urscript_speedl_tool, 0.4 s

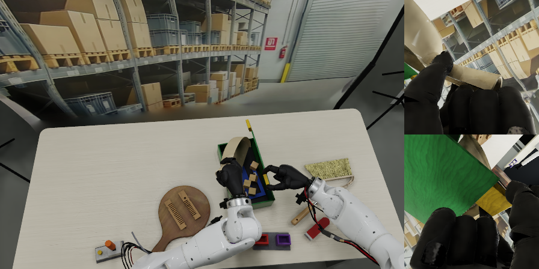R 219 1112 425, -97 13 -21, 21 0 -98, 37, tips 8 -111 206, 13 -161 199, -3 -123 128, 10 -123 116, 29 -121 107. L 68 1081 467, -8 71 70, -27 -69 67, 18, tips 4 131 217, -2 156 201, -14 122 126, 0 125 114, 14 123 106. Camera 1369, -1 87 49, 100 1 0

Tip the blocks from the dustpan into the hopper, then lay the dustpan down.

speedl(in_tool([0.000, 0.000, 0.000, 0.00, 0.00, 0.00]), a=5) # right
rq_move(255) # right
set_thumb([0.000, 0.000, 0.000]) # right
set_index([0.000, 0.000, 0.000]) # right
set_middle([0.000, 0.000, 0.000]) # right
set_ring([0.000, 0.000, 0.000]) # right
set_little([0.000, 0.000, 0.000]) # right
speedl(in_tool([-0.022, -0.008, -0.014, -0.05, 0.09, 0.05]), a=5) # left
rq_move(255) # left
set_thumb([0.000, 0.000, 0.000]) # left
set_index([0.000, 0.000, 0.000]) # left
set_middle([0.000, 0.000, 0.000]) # left
set_ring([0.000, 0.000, 0.000]) # left
set_little([0.000, 0.000, 0.000]) # left
